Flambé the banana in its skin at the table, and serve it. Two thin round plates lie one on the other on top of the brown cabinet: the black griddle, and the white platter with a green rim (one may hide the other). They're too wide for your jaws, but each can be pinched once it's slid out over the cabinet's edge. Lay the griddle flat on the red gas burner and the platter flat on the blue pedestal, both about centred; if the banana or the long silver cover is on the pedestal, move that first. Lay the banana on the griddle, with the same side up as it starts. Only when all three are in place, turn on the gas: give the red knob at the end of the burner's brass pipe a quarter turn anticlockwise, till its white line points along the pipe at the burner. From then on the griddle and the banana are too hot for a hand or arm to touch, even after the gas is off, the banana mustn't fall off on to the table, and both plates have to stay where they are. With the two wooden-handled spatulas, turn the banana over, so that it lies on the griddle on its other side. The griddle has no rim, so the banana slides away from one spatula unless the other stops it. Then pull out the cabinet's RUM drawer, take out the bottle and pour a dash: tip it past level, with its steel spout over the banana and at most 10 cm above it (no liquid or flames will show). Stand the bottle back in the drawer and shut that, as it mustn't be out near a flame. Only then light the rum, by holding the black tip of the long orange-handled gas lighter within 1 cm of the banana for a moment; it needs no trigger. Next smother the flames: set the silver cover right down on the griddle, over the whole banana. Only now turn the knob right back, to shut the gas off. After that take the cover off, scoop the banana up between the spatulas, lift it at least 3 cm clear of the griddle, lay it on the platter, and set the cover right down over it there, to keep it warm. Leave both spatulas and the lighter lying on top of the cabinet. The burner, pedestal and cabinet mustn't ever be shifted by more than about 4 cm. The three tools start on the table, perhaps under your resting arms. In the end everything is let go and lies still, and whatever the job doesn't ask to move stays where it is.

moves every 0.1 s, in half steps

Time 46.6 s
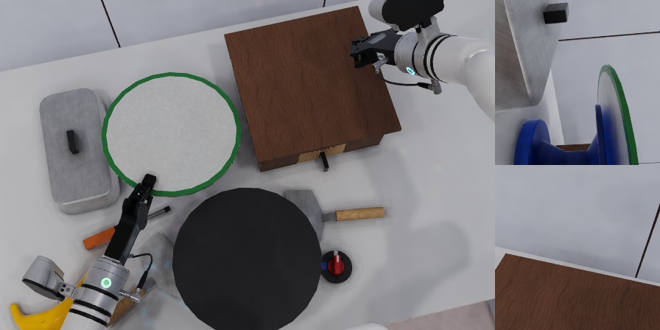C570 R544714378465577554584500554000e589665284 L465728328533510594504400509005e442679216

hold
hold
hold
hold
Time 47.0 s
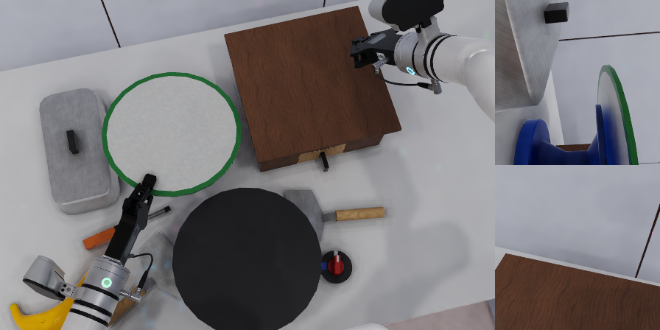C570 R544714378465577554584500554000e589665284 L465728329533510594503400509005e442679217

R500500500500500500524 L502502500500498500534
R500500500500500500524 L500502500500500500534
R500500500500500500519 L502492500500500498526
L500490502502500498507
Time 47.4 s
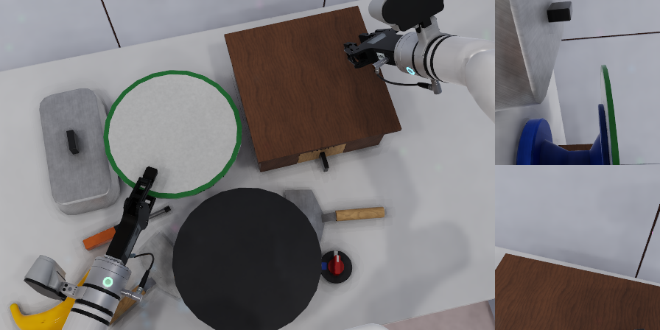C570 R544714378465577554584500554023e589665284 L466729329533510594503401510037e442679217

hold
hold
L503494505
R500502490498500500500 L502500502
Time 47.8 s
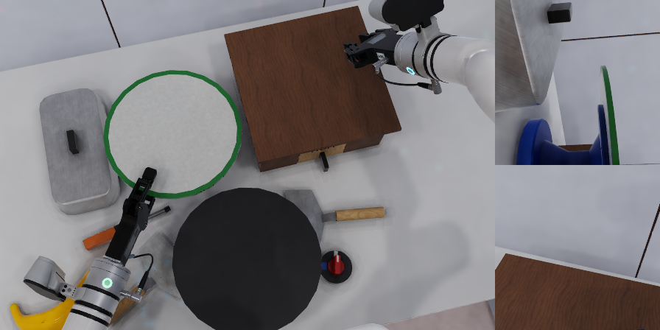C570 R544713378465577554584501554024e589665284 L465729329533510594503401510037e442679217

R498504477494502501500 L502504500
R500512451484506501500 L499508494
R499518431477510502500 L496510489
R498516449486506502500 L495508491
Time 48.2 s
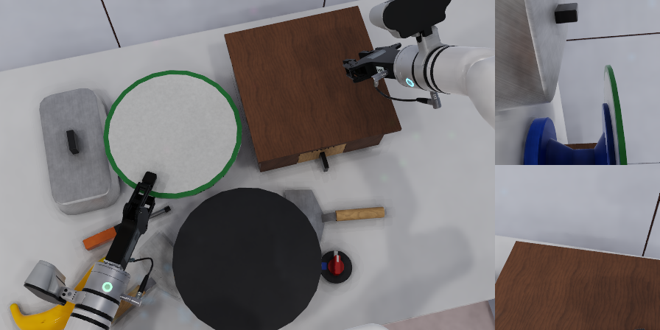C570 R544714369466581548587507549024e590666282 L465731327533510594503401510037e443679217

R499518447485504504500 L494502485
R501518433479508505500 L492500476
R498518427477510504500 L485506469
R496516428477510504500 L483506469497504506500e472492475
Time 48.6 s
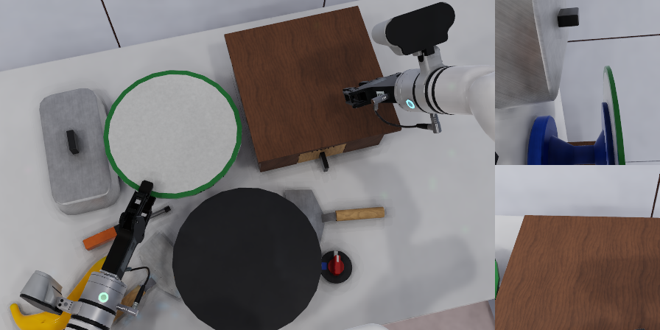C570 R543717357466586539589516542024e590669279 L464731323534510594503400509037e442679214

R498516425477508504500 L485502467496508510500e464488472
R498516429477508504500e487516482 L476502472498506510500
R498520429477508504500e485518479 L480508476496510513500
R494524424477510504500 L489504482495516515500
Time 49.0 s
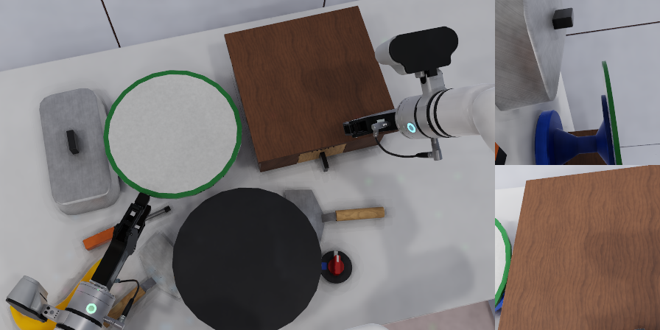C570 R543719343465590528591525533024e588671276 L462730318540514591511401510037e435677210

R496524428479510505500 L486504486497516518500
R497528431479508505500 L486506487497516520500
R496532428477508504500 L489502490497518520500
R495534430479508505500 L487502492495518519500
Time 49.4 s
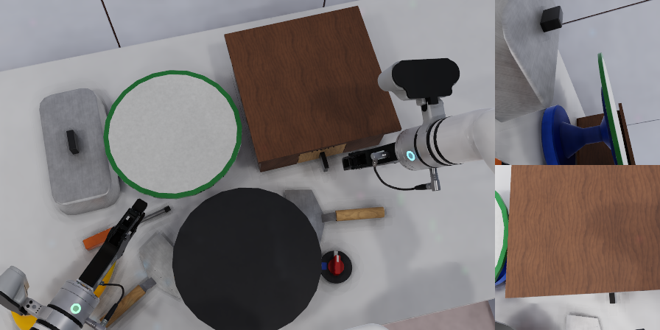C570 R543724330464592517592531523024e587674271 L461731316548522585525404511037e427673210

R495534432479508507500 L487504492495518519500
R496538428477510506500 L488502490496518522500
R495536430479510505500e512510467 L488504490497518520500
R495536430479508505500e514508466 L487504492497518520500
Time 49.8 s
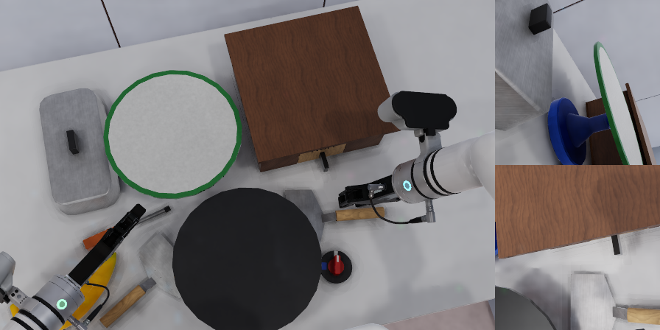C570 R541731316462592506592537513024e587677265 L460731314555531578538408510037e419668212

R501536435479508505500 L487502492496520522500
R499536435479510505500 L489500492497518520500
R493536430479510505500 L485502491496520522500
R494536428479510505500e515506462 L486504489496524526500
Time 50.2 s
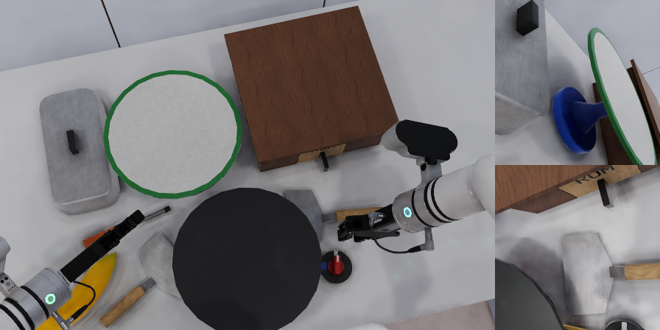C570 R541738304459591496591541501024e588679258 L459732312561541568552415506037e413662215

R496526451485506504500e522500477 L487500496497518520500
R505516472491504503500 L485500493497518520500
R504512478492504501500 L486504487496522526500
R501508482494502501500 L483500491497526530500
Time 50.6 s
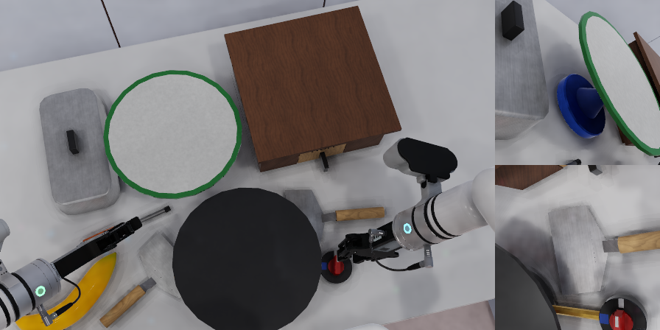C570 R541741298457590491590542496024e591679255 L457733309563553557565424500037e407654221

R497504491e520494499 L481500491495528530500
R499502496e526492502 L481500491495528530500
R506502501 L481498493497528530500
R504502499 L481498493497528528500
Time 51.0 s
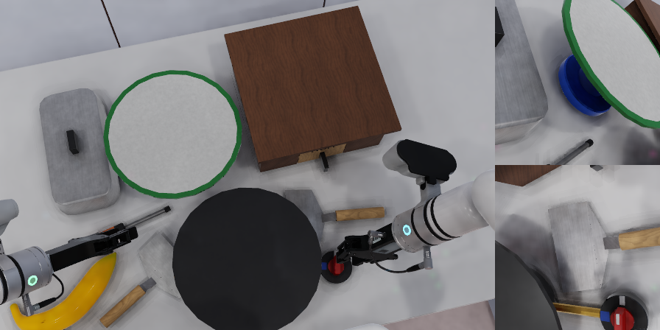C570 R541741298457590491590543496024e593678255 L455733307561567543577437488037e402644229

L481498493497528528500
L483498491495528530500
Re520492503 L485498493495528530500
Re523490506 L482496497497528528500
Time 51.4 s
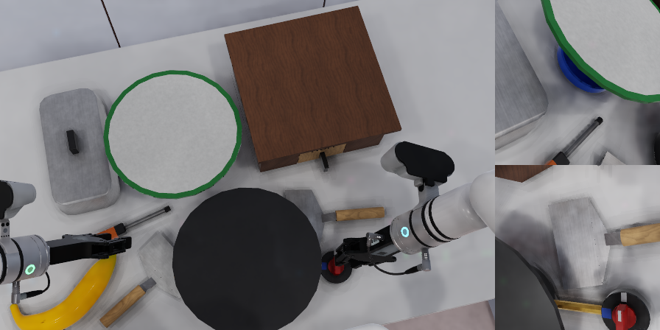C570 R540742297457590490590543496024e594678255 L452734304553580528584452475037e402634238

R505500505 L483496495497528528500
L483498491497528528500
L485498493497528528500
L482500489495526530500
